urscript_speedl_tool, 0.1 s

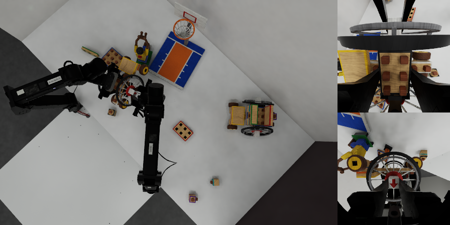R -159 1018 201, -60 66 45, -42 22 -88, 24. L -231 1056 245, 60 80 -6, -41 24 -88, 63. Camera 1233, 0 99 11, 100 0 0

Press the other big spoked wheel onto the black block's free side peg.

speedl(in_tool([0.002, -0.008, -0.029, 0.03, -0.01, -0.01]), a=5) # right
rq_move(255) # right
speedl(in_tool([-0.052, 0.024, 0.004, -0.08, -0.19, -0.06]), a=5) # left
rq_move(191) # left
